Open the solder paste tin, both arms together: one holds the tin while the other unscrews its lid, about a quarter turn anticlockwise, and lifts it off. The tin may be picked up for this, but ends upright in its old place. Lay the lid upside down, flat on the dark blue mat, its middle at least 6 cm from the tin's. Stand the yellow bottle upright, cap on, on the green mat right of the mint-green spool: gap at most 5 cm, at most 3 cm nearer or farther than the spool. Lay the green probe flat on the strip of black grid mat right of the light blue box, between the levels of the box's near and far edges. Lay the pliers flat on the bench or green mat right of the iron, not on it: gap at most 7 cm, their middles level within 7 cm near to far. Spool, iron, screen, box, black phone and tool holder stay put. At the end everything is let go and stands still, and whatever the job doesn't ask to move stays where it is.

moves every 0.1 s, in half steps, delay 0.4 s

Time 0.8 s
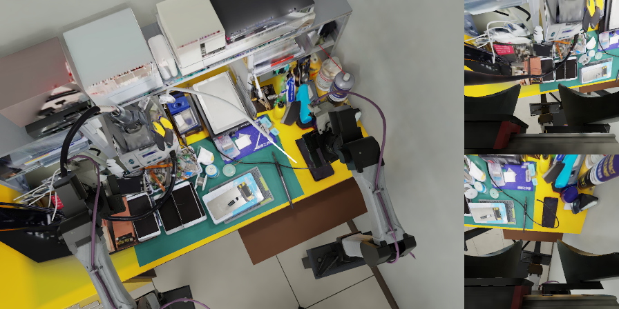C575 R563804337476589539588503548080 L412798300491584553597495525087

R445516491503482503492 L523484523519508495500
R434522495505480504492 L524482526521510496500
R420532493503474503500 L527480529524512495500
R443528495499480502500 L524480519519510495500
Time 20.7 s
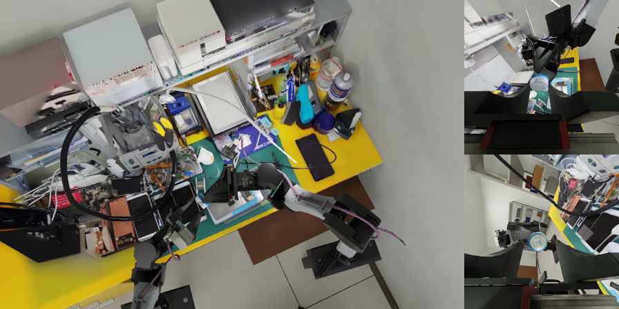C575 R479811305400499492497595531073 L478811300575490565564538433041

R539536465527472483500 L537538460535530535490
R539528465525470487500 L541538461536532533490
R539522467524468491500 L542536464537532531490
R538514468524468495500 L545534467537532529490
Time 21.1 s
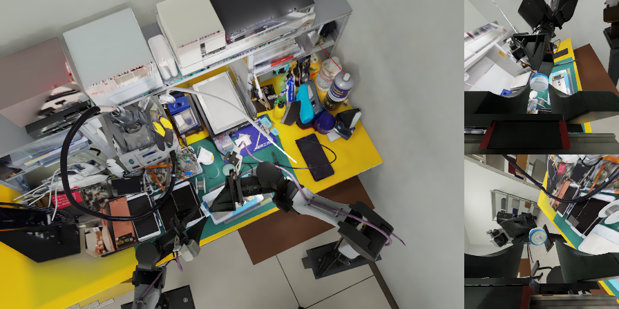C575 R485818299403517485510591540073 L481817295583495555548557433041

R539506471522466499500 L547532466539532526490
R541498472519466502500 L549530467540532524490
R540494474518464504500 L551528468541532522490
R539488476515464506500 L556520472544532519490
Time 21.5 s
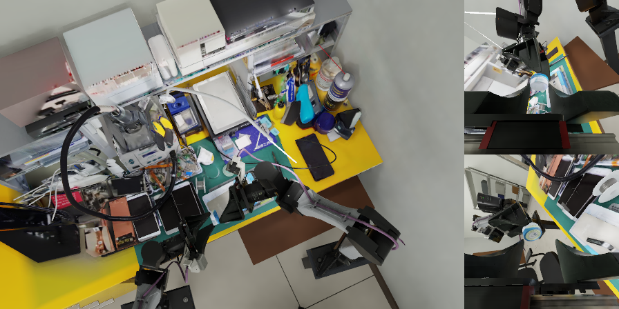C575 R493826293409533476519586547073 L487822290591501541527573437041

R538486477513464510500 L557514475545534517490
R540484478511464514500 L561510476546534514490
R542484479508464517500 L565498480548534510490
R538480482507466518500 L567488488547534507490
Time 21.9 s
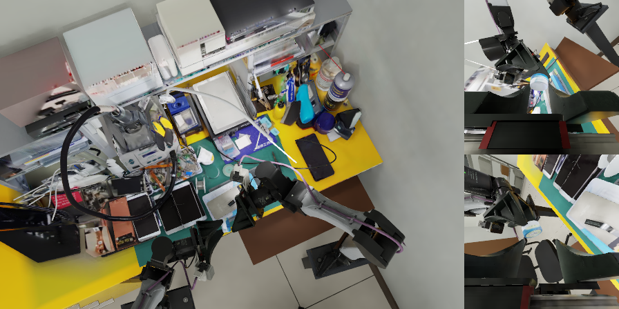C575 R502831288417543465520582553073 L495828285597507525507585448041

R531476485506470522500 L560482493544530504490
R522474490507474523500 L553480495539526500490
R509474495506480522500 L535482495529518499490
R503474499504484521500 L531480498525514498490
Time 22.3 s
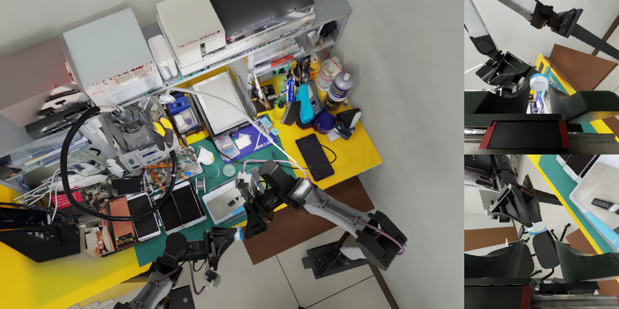C575 R511833283425546453516582555073 L505834280599513508491592463041

R503474499501486518500 L531480498522514499490
R503476499499488517500 L531484498519514497490
R500476500499488517500 L529484499519514497490
R500478500497490516500 L527486499516512498490
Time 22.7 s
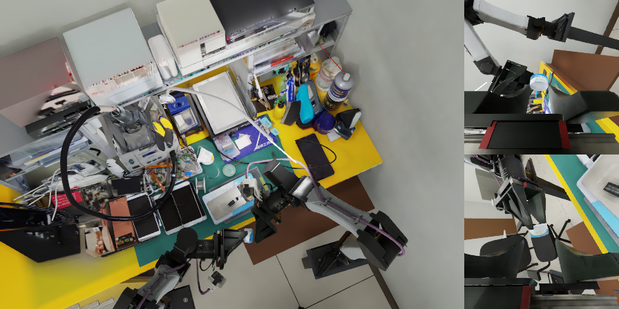C575 R517833281428545447508581558073 L511834278599514499486597478041

R500478500497490516500 L529482498516512498490
R500480500496490514500 L529484498514512497490
R497480501496492514500 L522488499512510498490
R491480505498494514500 L516488503507508499490
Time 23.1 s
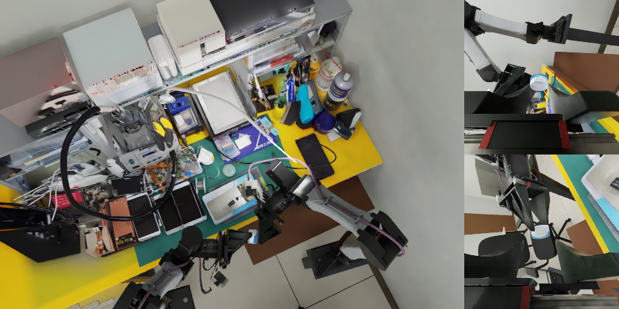C575 R520833280430544444505581558073 L514834277599515495484598486041

R489480506497496512500 L514484502508506497490
R489480504495496511500 L513484501505506498490
R489480506493496510500 L511486500503504497490
R487480505493496510500 L510486502503504497490
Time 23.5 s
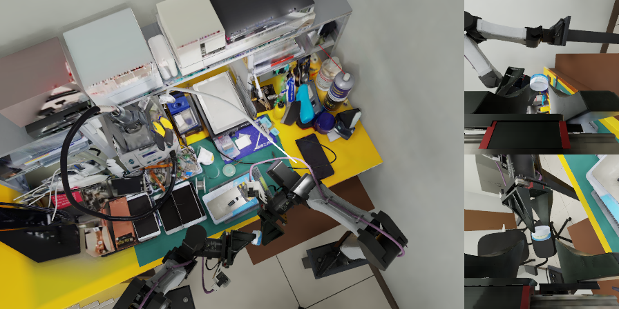C575 R521833279431543442502581559073 L517834277598515491484598491041

R487482505493498510500 L510486502503504497490
R487484505494498508500 L510486502503504497490
R487484505494498508500 L510486502503504497490
R487484505494498508500 L511486500503504497490
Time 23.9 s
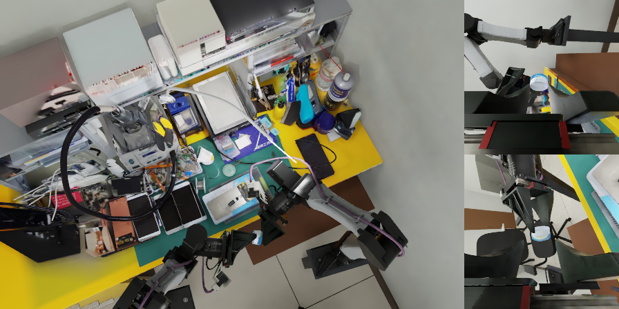C575 R522832279431543442501581559073 L517834277598515491484598492041

R487484505494498508500 L511486500503504497490
R487484505494498508500 L511486500
R487484505494498508500 L510486502
R489486504494498508500 L510486502
R492492503496498505500 L510486502
R497496503 L510486502
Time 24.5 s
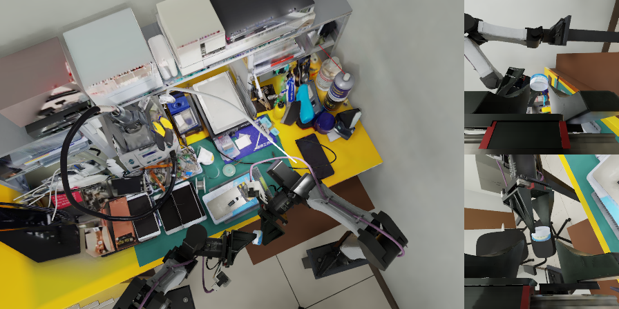C575 R522832279431543442500581559073 L517834277598515491484598493041

R497498501 L510486502
L508488501
L504494500
hold
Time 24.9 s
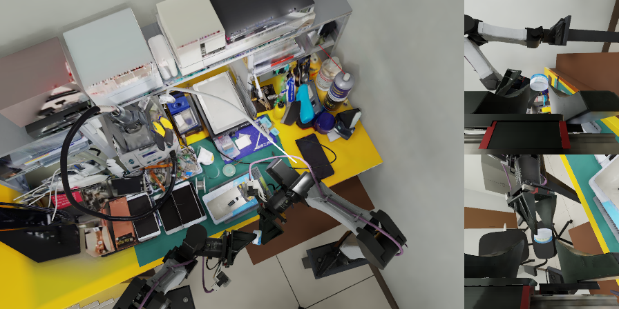C575 R520830279430540440498582557073 L517834277598515491484598493041

hold
hold
hold
hold
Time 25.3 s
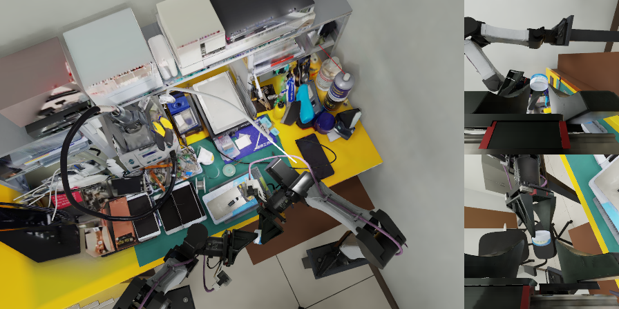C575 R520830279430539440497582557073 L518832277598514490485599494041

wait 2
L502496501
L502494501
L504492502
L503492499
L502492501
L500492500
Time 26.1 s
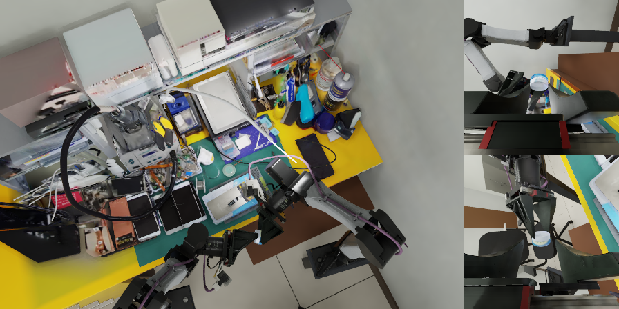C575 R520830279430539440496582557073 L518832277598514489485599494041

L499492502
L499492502
L499492502
L499492502
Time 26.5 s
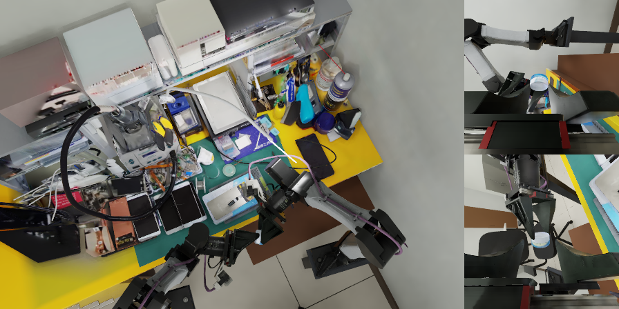C575 R520830279430539440496582557073 L519832277598514489485599494041

L497494501
L497492503
L497494501
L499496502
L499496502
L498496504
L498496504
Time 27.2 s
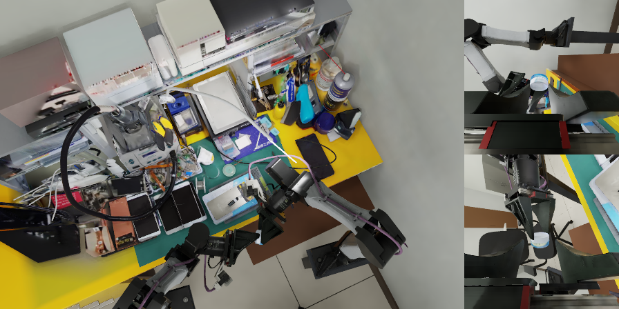C575 R520830279430539440496582557073 L519832277598514488485599494041

L498496504
L498496504
L498496504
L498496504
L498496504
L498496504
L498496504
L498496504
L499496502
L499498502
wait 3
R499500502500500500460
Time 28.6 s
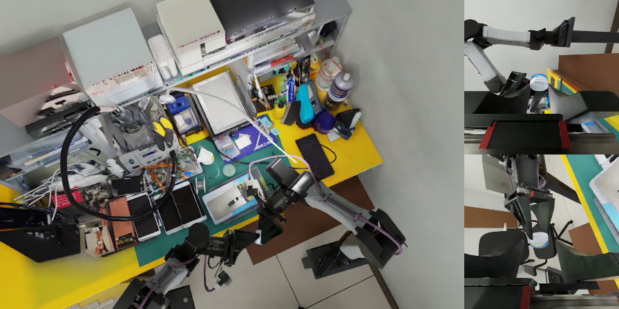C575 R520830279430539440496582557073 L519831277598514489485599495041

R500500500500500500460
R500500500500500500460
R500500500500500500460
R500500500500500500460
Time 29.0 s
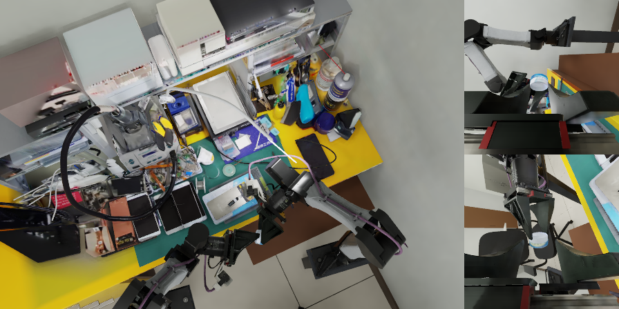C575 R520830279430539440497582557064 L519831277598514489485599495041

R500500500500500500460
R500500500516502498490 L498502499484498502490
R500500500532506497490 L500500500468496503490
R501502503545508496490 L500500500454494506490
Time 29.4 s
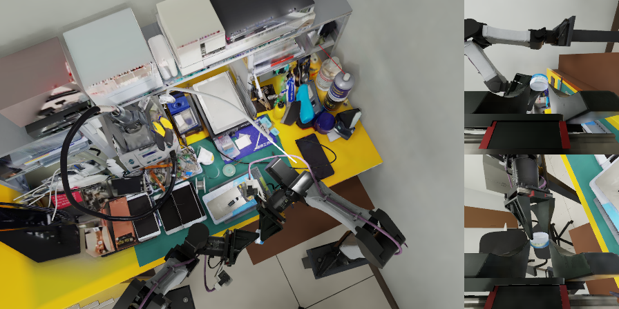C575 R520830279430539440497582557043 L519831277598514489485599495041

R503506503555510494490 L500504500445494506490
R504512502556508492490 L499508497438494508490
R504514502556510492490 L500510496436494507490
R504514502553510493490 L501510494436494507490
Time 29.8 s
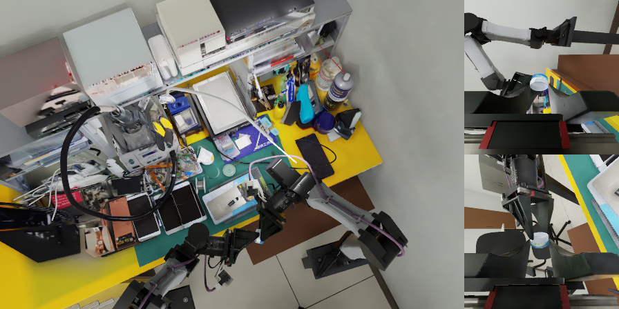C575 R520829280430543443498578562043 L519830277599514490485598489041

R506514502553512493490 L501510494436494507490
R505514504552512492490 L500508496436494507490
R505512504553512493490 L498508495439494506490
R506512507553514493490 L498508495439494506490
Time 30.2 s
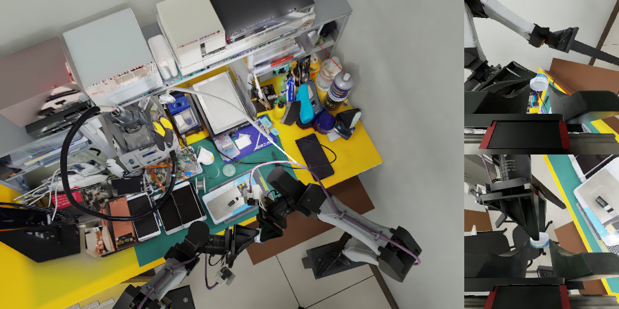C575 R520829280430559460501557582043 L519830278599514491483592464041

R504512511555514494490 L501506494439494506490
R504510515554516495490 L500506496439494506490
R505510518554518495490 L499506497440494507490
R523510517540516498490 L480502500456496505490
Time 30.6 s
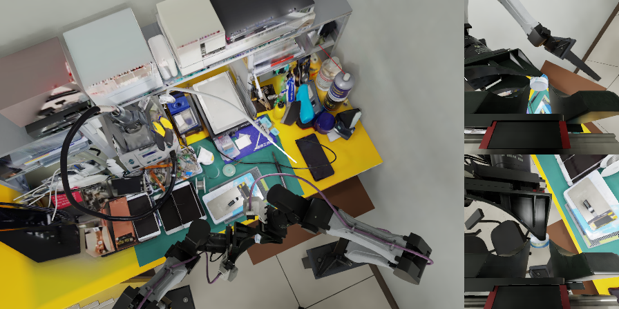C575 R520830279431569479504533594043 L519830278599514490483577439041

R542512518526514500490 L464498502473498501490
R542514544517524505490 L452490514486492498490
R537522566516532509490 L453480519492486494490
R530534587516540509490 L456482520492482494490
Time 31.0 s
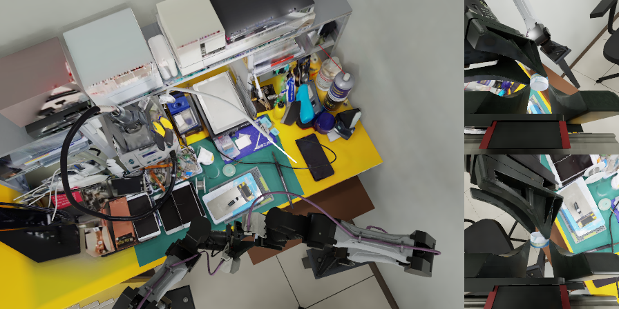C575 R521830278433574498505507600043 L519830277598515491484557419041

R526534594515544511490 L456490520489478495490
R523528573512534507490 L467504512488482497490
R525532572512534507490 L465506515488480497490
R527534577513536510490 L461506520486476496490
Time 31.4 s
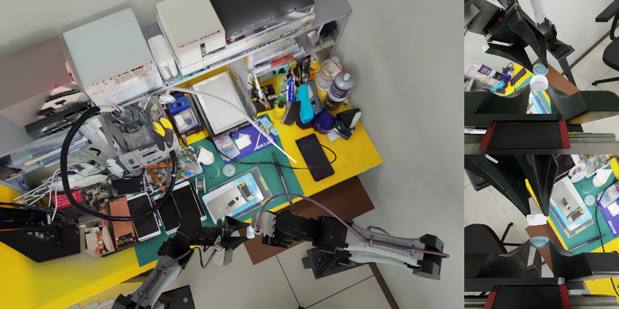C575 R525831284430570511515500599043 L512826282599513498492552415041

R528534567510532507490 L463508519488478497490
R530536567510532507490 L462506518488478497490
R528536576511536509490 L458506521489474495490
R529536563510532507490 L462506516489478495490
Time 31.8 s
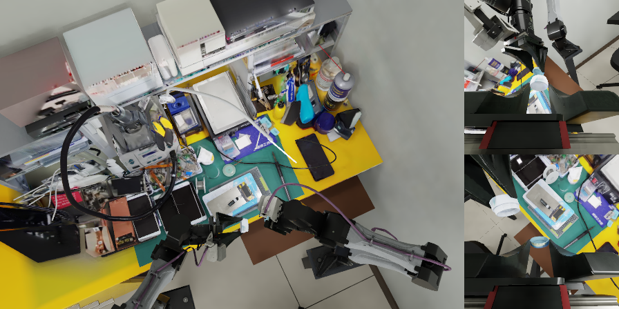C575 R526834296428563527533497594043 L507822286599510508502551414041

R530538566507534505490 L462506516489476495490
R526536575508536508490 L459506519487474494490
R525532568506534507490 L462506516489476495490
R523538567503536503490 L461506516490476493490
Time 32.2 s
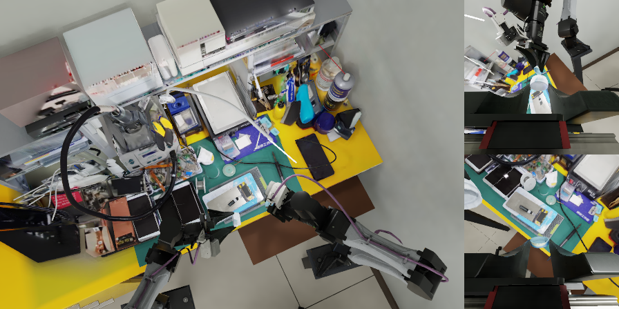C575 R528837308428555542548495588043 L502819290598507520514549414041

R518532573502538505490 L458506517491476492490
R518524573501538507490 L461508516491478492490
R516526574501538507490 L461510514489478491490
R507518579503540508490 L459510513489478491490
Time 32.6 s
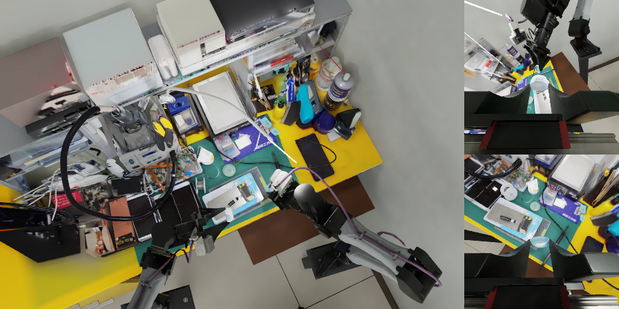C575 R529839320432548555560494580043 L496816293595504530525547415041

R505514583503540508490 L459508513489476491490
R498504589505542509490 L459506513489476491490
R493496595508542512490 L458506512491476490490
R492500594508542512490 L458506512491476490490
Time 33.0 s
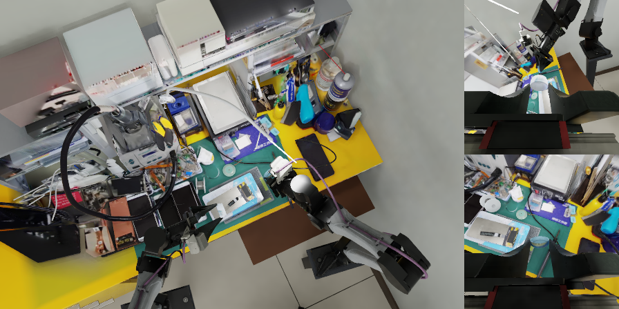C575 R529842332439544566571495570043 L491813295591499540536545418041

R495510592507542509490 L457508509490476487490
R497514586507540509490 L457506509490478487490
R500514576508538508490 L461510509490478487490
R506508557506532507490 L471514507491484490490
